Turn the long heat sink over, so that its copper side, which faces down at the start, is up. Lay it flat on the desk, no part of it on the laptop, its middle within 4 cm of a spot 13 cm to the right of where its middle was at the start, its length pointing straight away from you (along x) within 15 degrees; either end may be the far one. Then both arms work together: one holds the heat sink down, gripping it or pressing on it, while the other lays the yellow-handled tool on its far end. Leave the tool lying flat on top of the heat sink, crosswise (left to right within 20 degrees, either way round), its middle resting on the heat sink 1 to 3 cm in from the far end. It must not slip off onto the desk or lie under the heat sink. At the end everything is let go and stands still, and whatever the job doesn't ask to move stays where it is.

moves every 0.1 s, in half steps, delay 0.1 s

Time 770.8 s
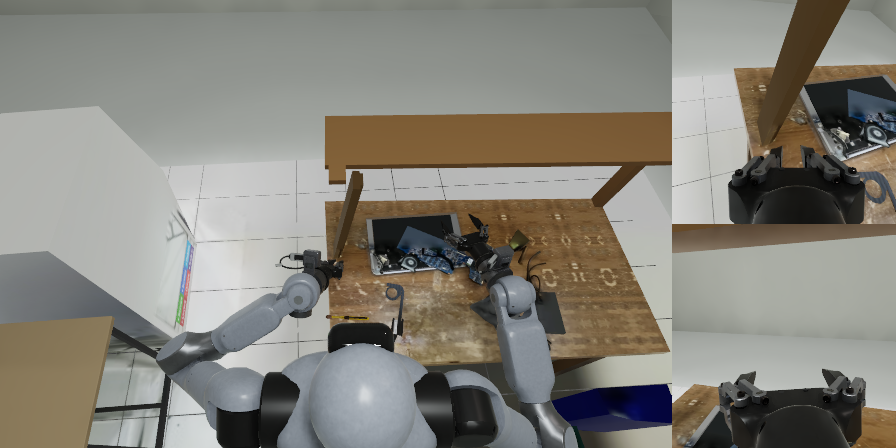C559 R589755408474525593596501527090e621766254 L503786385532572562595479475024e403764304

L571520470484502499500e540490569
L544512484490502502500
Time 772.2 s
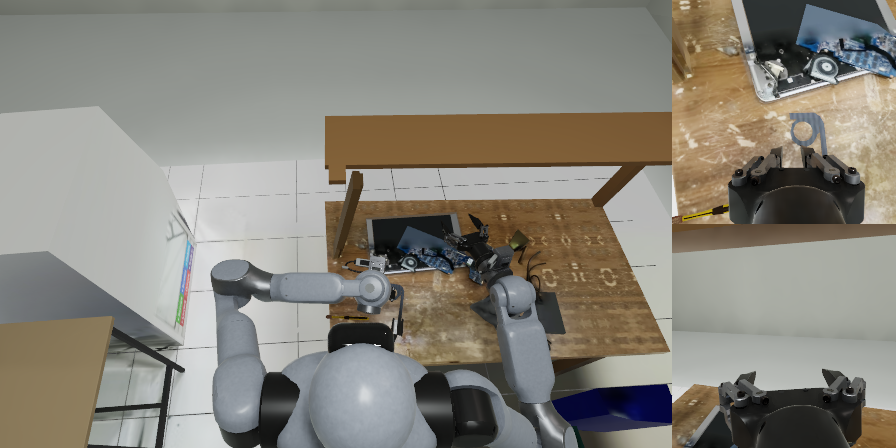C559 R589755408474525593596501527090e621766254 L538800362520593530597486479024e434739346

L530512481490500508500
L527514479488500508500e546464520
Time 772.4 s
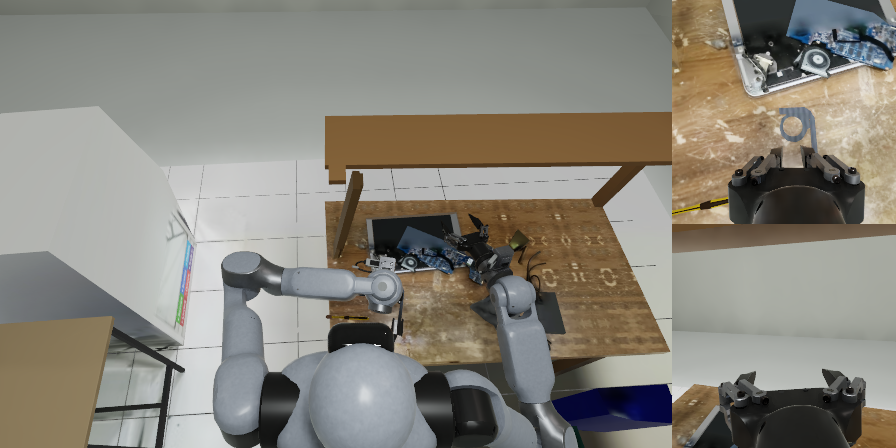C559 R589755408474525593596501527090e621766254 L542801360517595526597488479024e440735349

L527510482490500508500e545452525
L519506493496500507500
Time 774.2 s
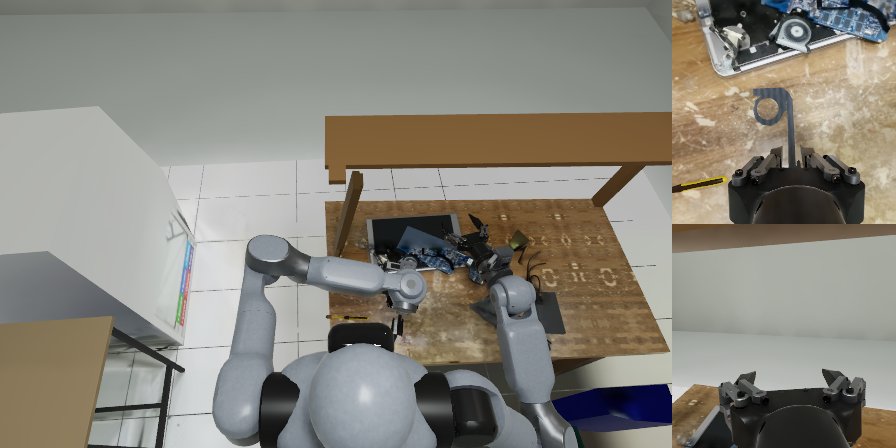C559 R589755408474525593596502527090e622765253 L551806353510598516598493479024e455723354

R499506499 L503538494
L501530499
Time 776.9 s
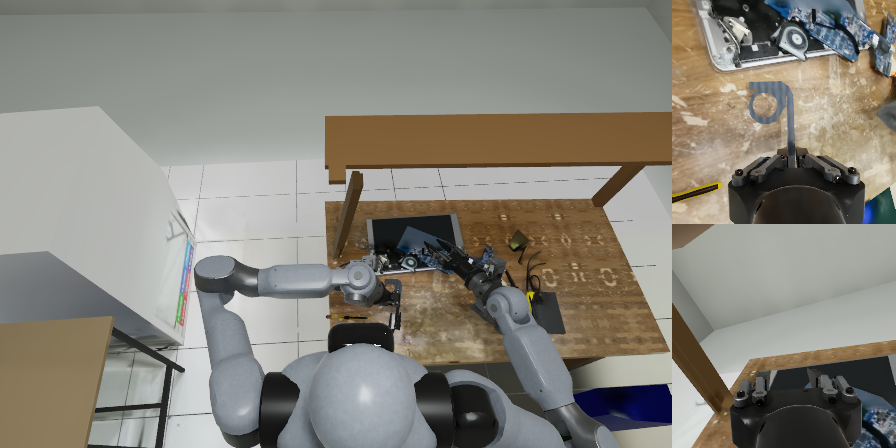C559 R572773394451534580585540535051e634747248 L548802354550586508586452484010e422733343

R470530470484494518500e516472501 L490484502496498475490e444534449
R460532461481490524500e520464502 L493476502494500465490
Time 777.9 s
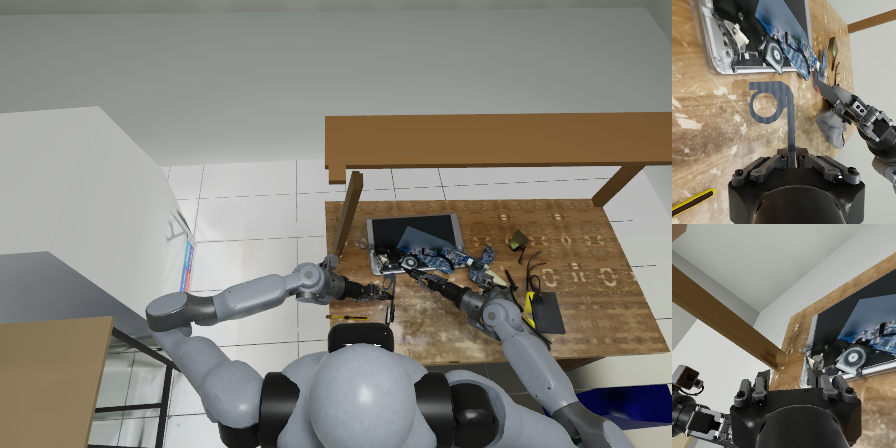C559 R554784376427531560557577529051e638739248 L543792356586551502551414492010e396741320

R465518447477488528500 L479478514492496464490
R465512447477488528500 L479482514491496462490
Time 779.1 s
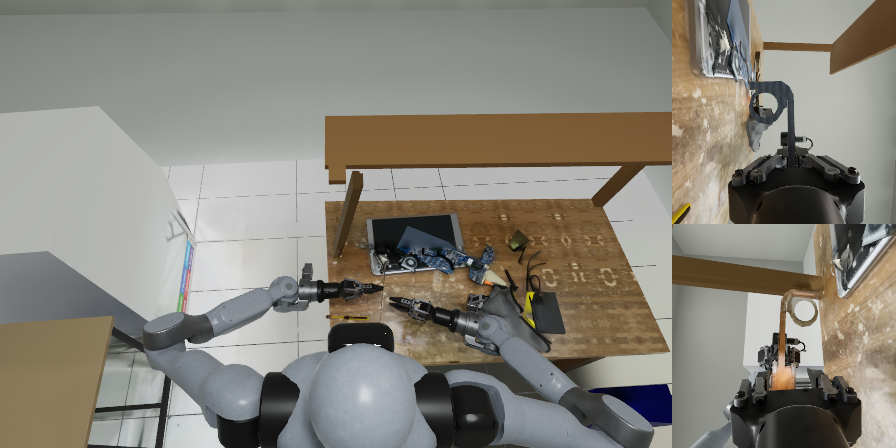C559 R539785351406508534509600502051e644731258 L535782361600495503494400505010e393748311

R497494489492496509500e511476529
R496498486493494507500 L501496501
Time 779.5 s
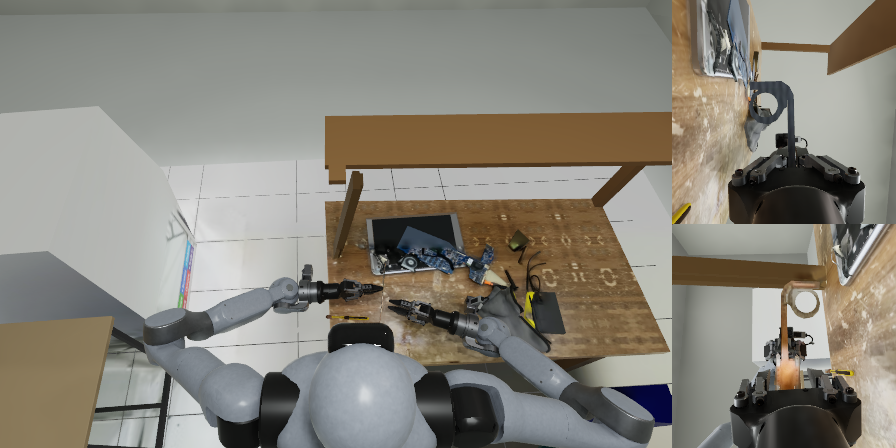C559 R538784348405503531503600497051e645729261 L535783360600494503494400505010e394746313

R500496492495498506500e505486518 L501496501e500478518
R501500496
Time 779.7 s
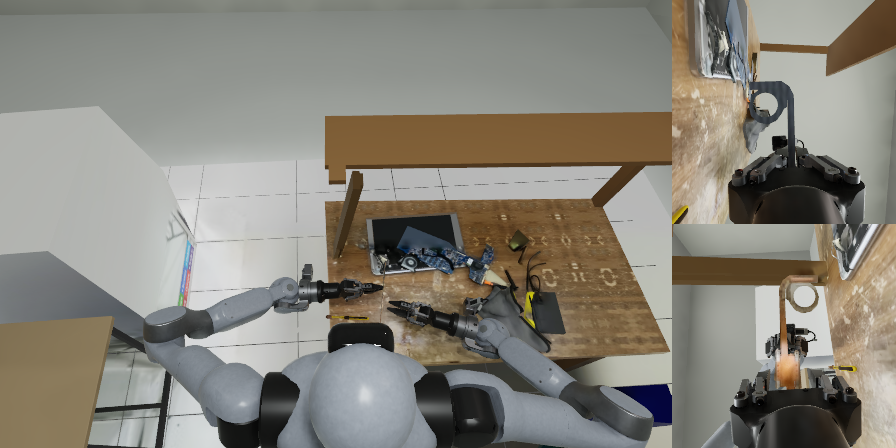C559 R538783347405502531500600496051e645728262 L535782361600493503493400505010e394745314

hold
hold
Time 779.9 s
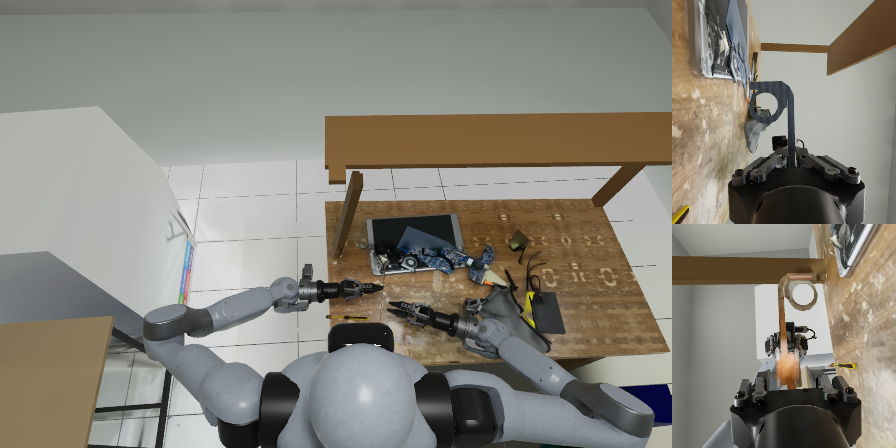C559 R538783347405501530500600495051e645728263 L535782361600494503493400505010e394744315

hold
hold
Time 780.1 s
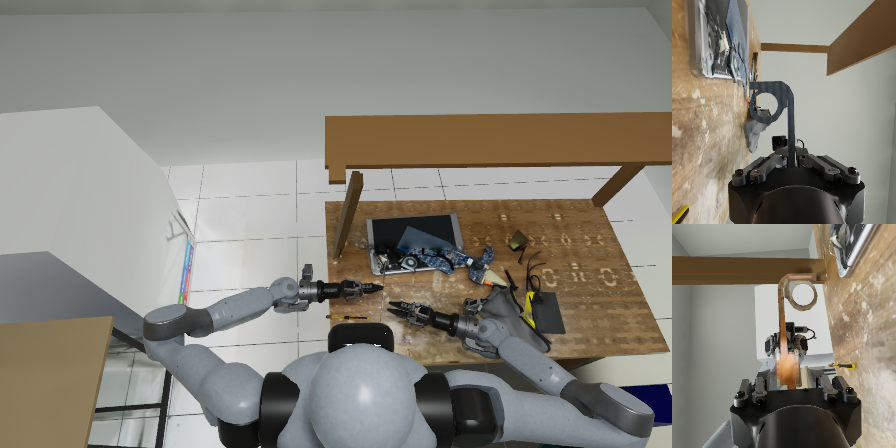C559 R538783347405501530500600495051e645728263 L535782361600494503494400505010e394744315

hold
hold
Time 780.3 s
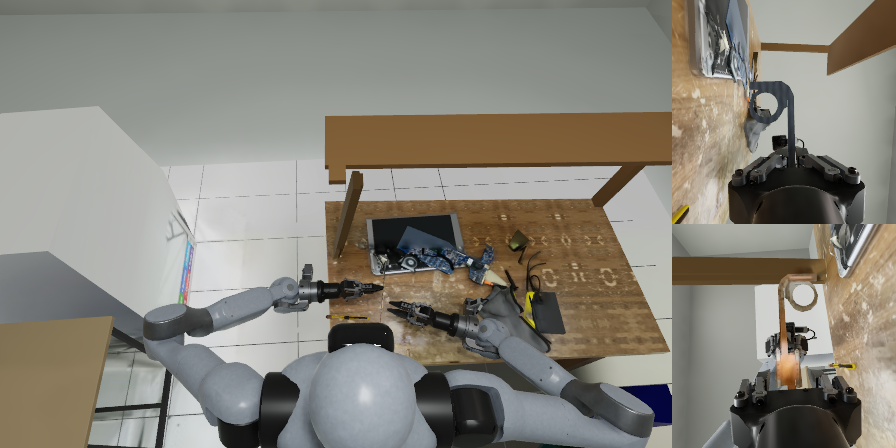C559 R538783347405501530500600495051e645728263 L535782361600494503494400505010e394744315

hold
hold
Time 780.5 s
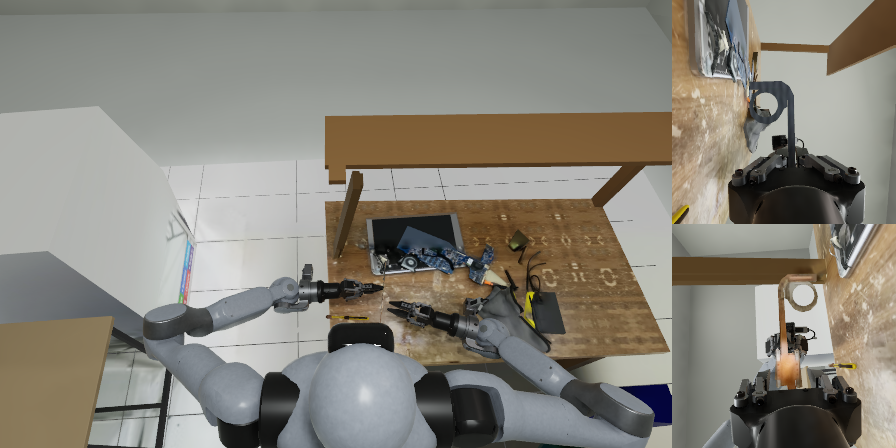C559 R538783347405501530500600495051e645728263 L535782361600494503493400505010e394744315

R493498502
R488498505501502501500
R479500505
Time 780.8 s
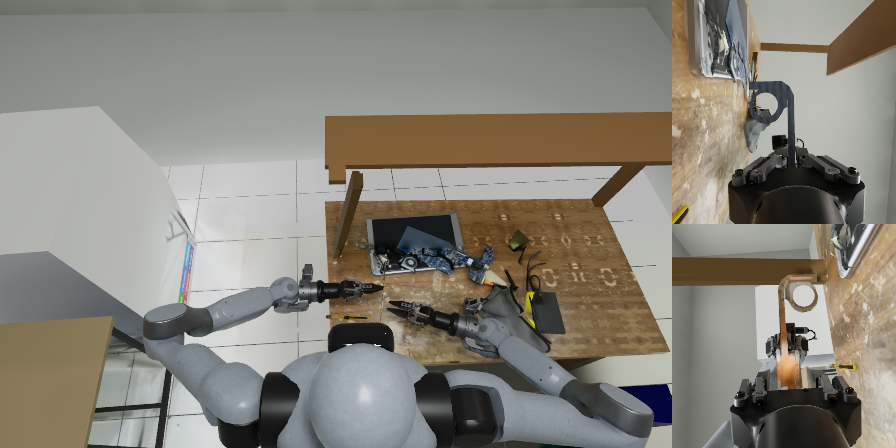C559 R538783348405501530499600495051e645728263 L535782361600494503493400505010e394744315

R473500506503502500500e499508513 Le501484514
R478498507e501500517 Le501482517
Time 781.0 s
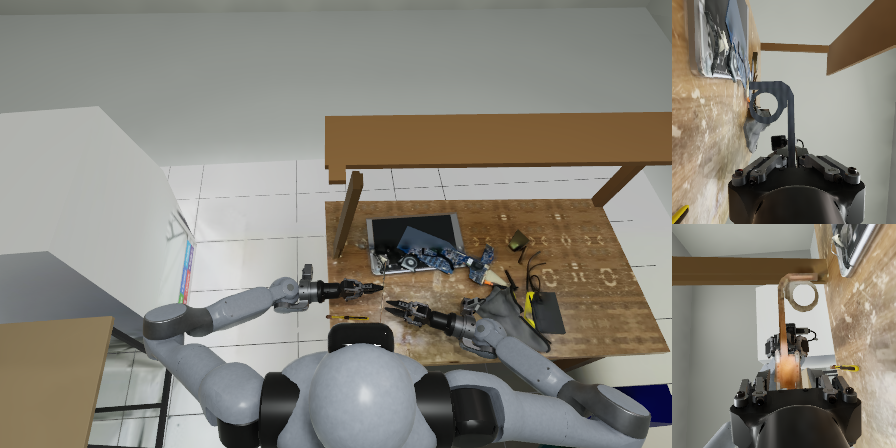C559 R536783348405500531499600495051e645730263 L535782361600493503493400505010e394743315

R485500502
R494500500499500499460
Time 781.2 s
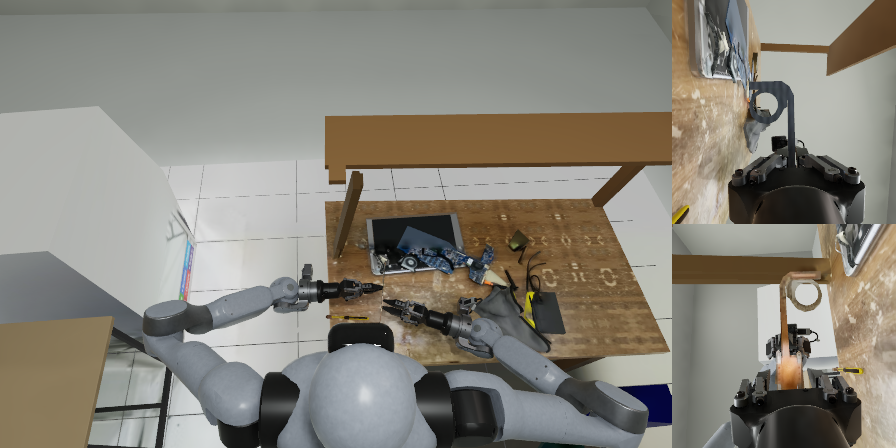C559 R534783349405500531499600496051e645730265 L535782361600494503494400505010e394742317

R497498500500500500460
R499500499501500499460
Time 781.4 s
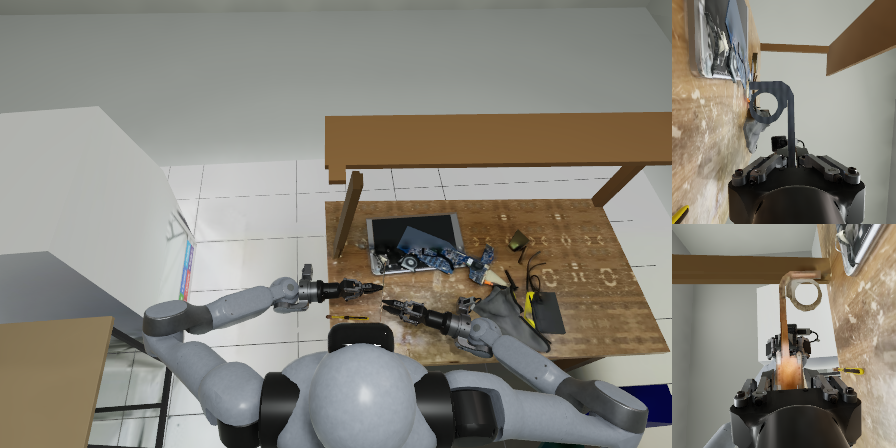C559 R533783349405500531499600496037e645730265 L535782361600494503493400505010e394742317

R499502499501500499468
R500500500500500500468
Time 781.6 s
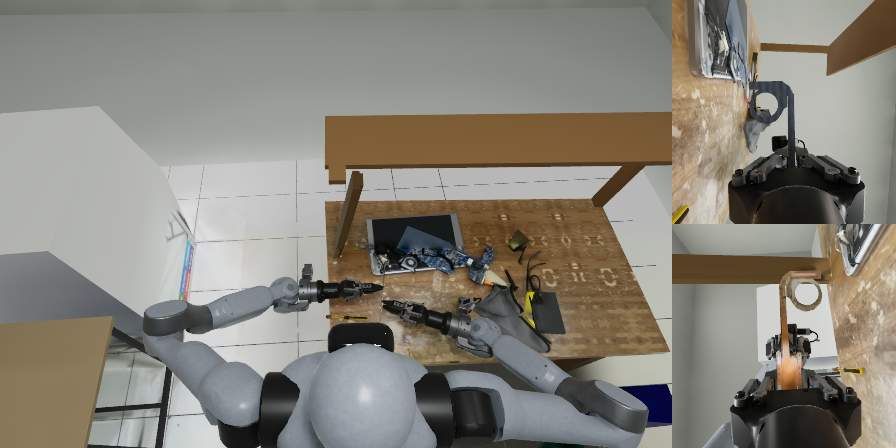C559 R533783349405500531499600496033e645730265 L535782361600494503493400505010e394741317

R500500500500500500468
L500500500500500500515
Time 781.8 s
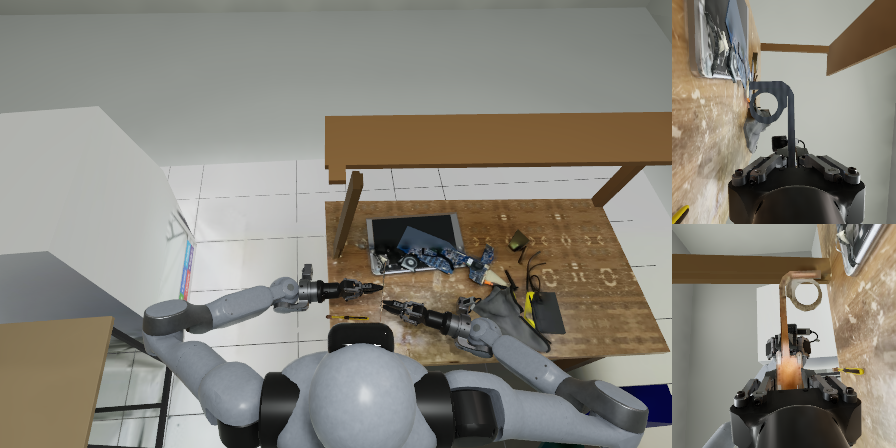C559 R533783349405500531499600496033e645730265 L535782361600494503493400505010e394741317

L500500500500500500515
L500500500500500500513
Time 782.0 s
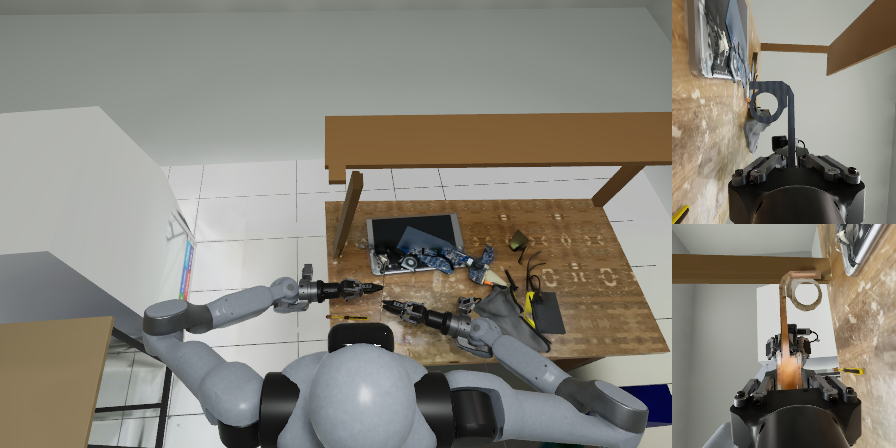C559 R533783349405500531499600496033e645730265 L535782361600494503493400505016e394741317

hold
hold
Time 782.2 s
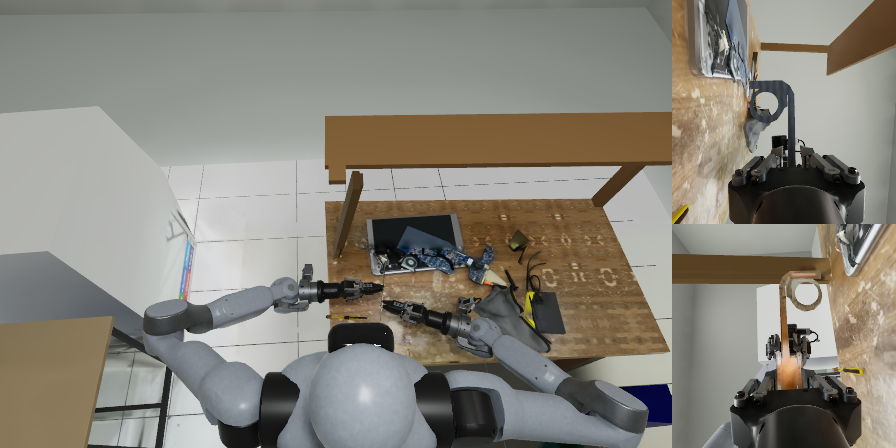C559 R533783349405500531499600496033e645730265 L536782361600494503493400505024e394741317

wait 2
R513500498500500497490 L493500502501502501500
R524502497 L487502502
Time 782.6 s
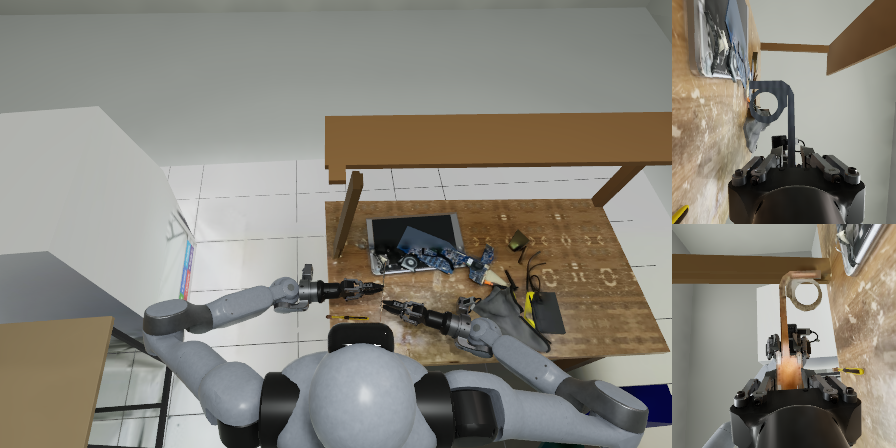C559 R534783349405501531499600496033e645729265 L535782361600494503493400505024e394741317

R535504497499504486490 L479508500513506506500
R538510497499508475490e519400520 L474516496522510512500e492468512
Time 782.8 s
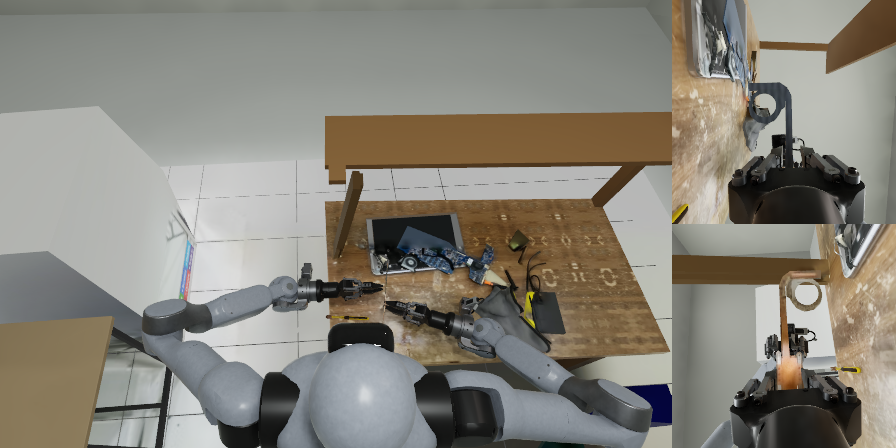C559 R536783348405503532502600496033e646725265 L534782360600494501494400503024e393740317

R532508494500506467490 L474516498526512516500e492462517
R522510490498506463490 L477520495531514517500
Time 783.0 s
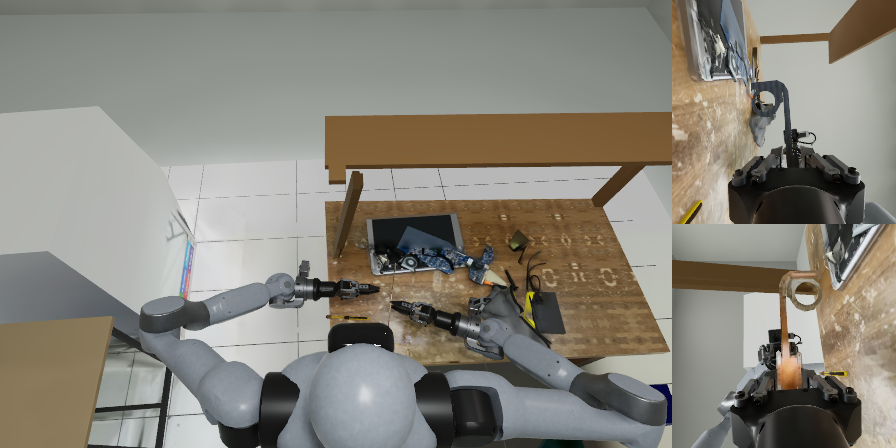C559 R541784349407513535512599496033e648715267 L532783359600499497498400495024e393737318

R521510492497504462490 L478518494532516518500
R518510489497502462490 L478520494532516518500
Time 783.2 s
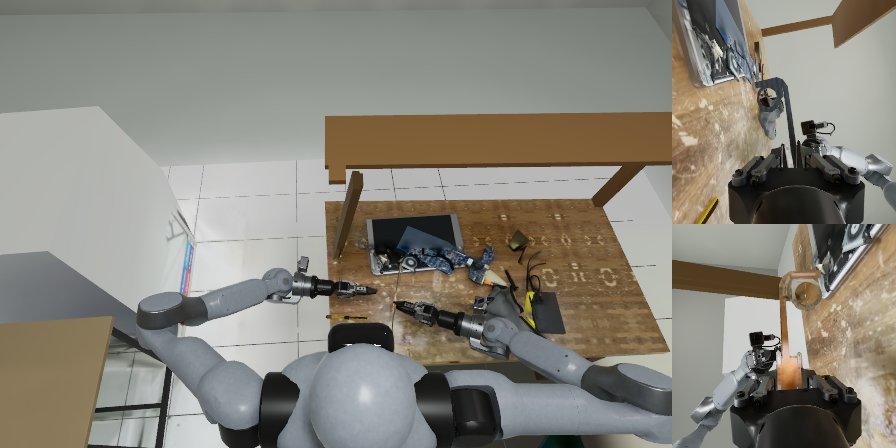C559 R544786349411526537526596495033e648703270 L530785358599505491504401483024e392734319

R519512493498500463490 L480518495531516517500
R519512491498498463490 L481516491532516515500e497462516
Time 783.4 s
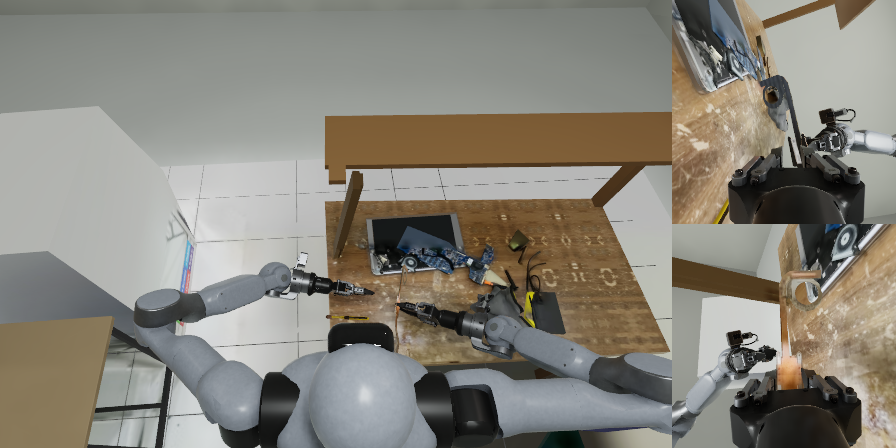C559 R546788348416538538539592493033e647692273 L528788358598513486509405471024e392731320

R521512495498498460490 L481516491532516515500e497458516
R521512495497498462490 L480516490531516517500
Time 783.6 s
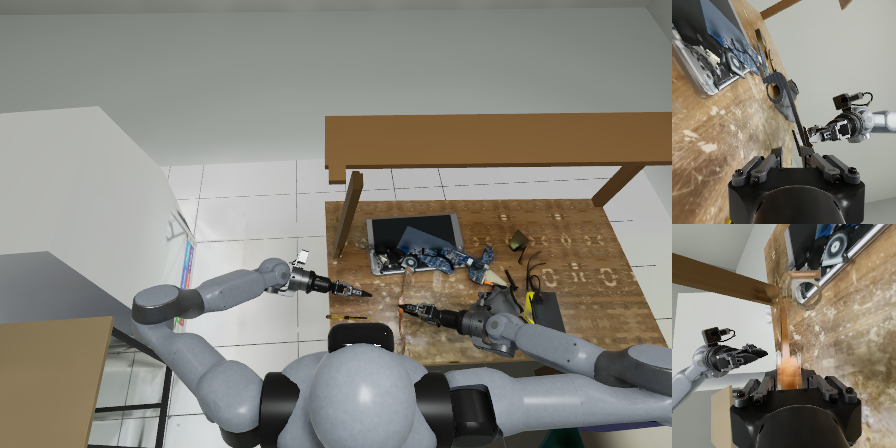C559 R549790347422550537552585492033e646684275 L526789357596520483512409460024e391728322

R520510496498496463490 L480516490531516517500
R521512498497494462490 L481516491533516517500
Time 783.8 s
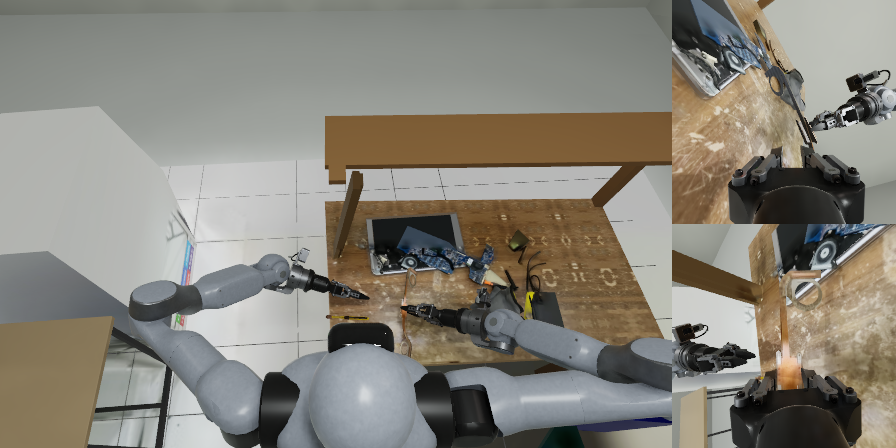C559 R551792347430561536563577492033e644677276 L524791355594528480515415450024e391725323

R520512499495494463490 L481516491533516517500
R520514499495494463490 L482516490531516517500
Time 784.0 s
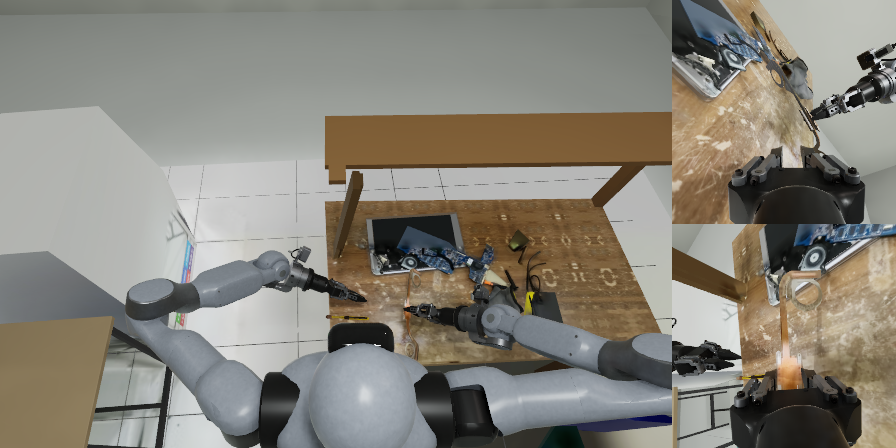C559 R554794347439571534574567492033e642673277 L522793354590536478516423439024e390722323

R520518496495492463490 L481516491531516517500
R518518495492492464490 L481516491532518515500e497464506
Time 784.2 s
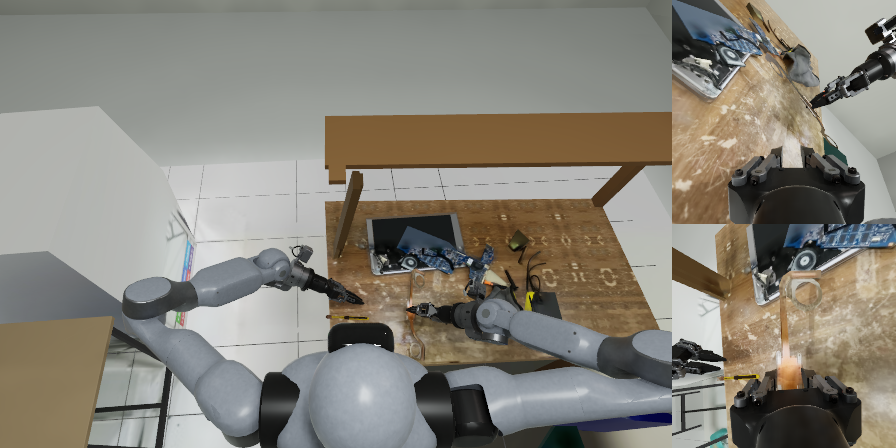C559 R557796347449580531582556492033e641672278 L520795353587544477517431430024e390719323

R520520496492494464490 L481514491532518515500e497464506
R517520499492494464490 L481516488532516518500
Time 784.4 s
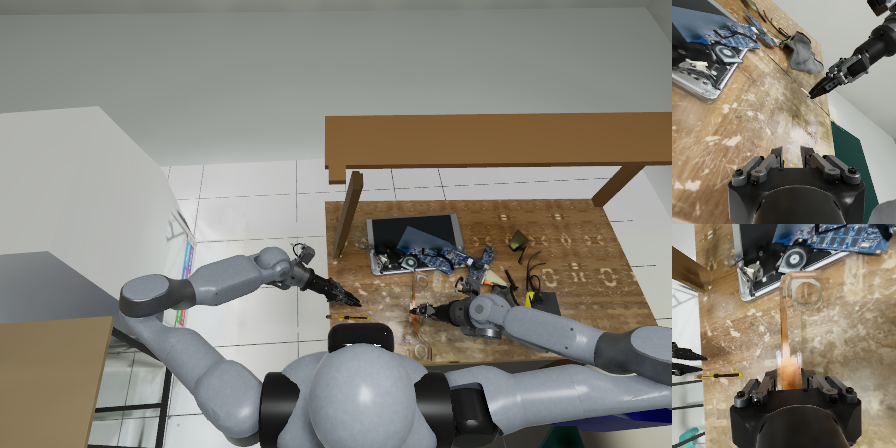C559 R560798346460587528590543492033e641673280 L518797353583552477516441421024e389716323

R515522495491494465490 L484514488532516515500
R515522498491492465490 L482516487532518515500
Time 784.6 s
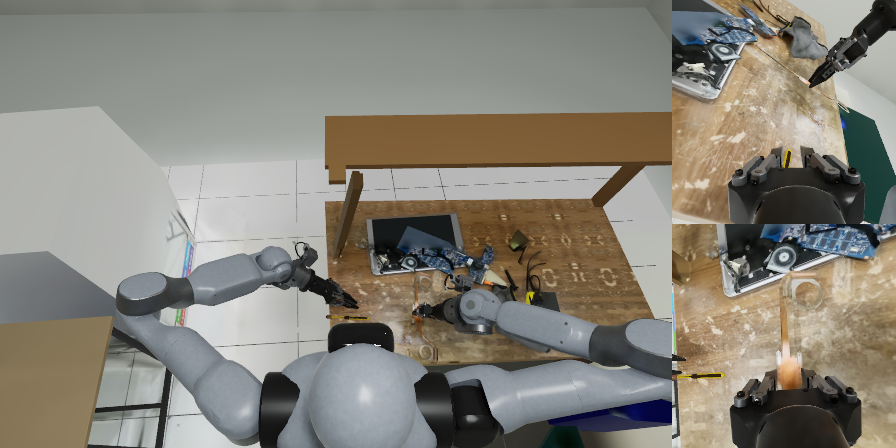C559 R563801346472593524595531492033e641674286 L516799352578559479514451414024e389713323

R518524498490492464490 L482516490531516517500
R518526498491494465490e450480606 L482514490529516516500
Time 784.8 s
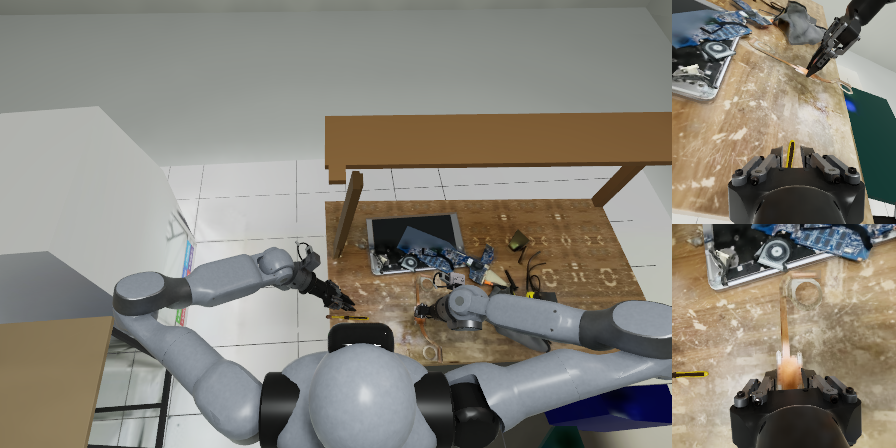C559 R565803345484597521598518494033e638672295 L514800351573566482511462408024e388712323

R511516499495496479490e473500559 L490508491519510509500
R504510498497498489490 L488508492519510509500
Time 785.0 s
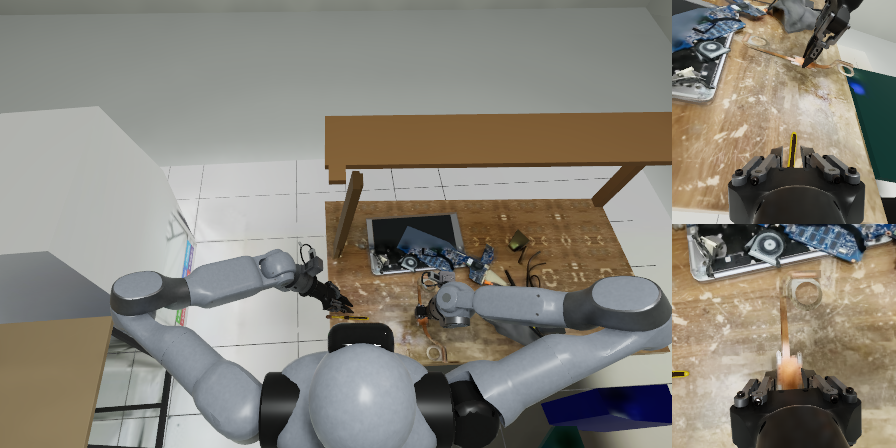C559 R567805345494598518600507495033e633670304 L512802350569571485508472404024e388710323

R509508502497500489490 L484514494523512513500e500476503
R507506501498498490490 L488508492518510510500e503474506
